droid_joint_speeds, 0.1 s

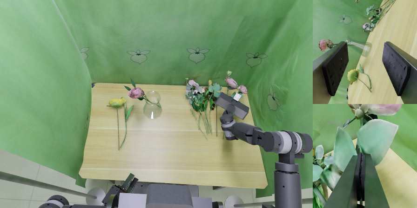R joints 18 91 101 78 64 -37 -42, 615 -373 158, 66 -39 -64, -52 -85 -2, 0. L joints -35 -61 161 -119 139 51 -39, 173 140 126, 88 -47 -7, -26 -36 -90, 39. Camera 39 35 1246, 43 1 -90, 5 -100 1

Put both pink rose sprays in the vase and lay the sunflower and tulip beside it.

[0.22, -0.02, 0.33, 0.30, -0.44, -0.59, 0.24, 1.00, 0.00, 0.00, 0.00, 0.00, 0.00, 0.00, 0.00, 0.55]
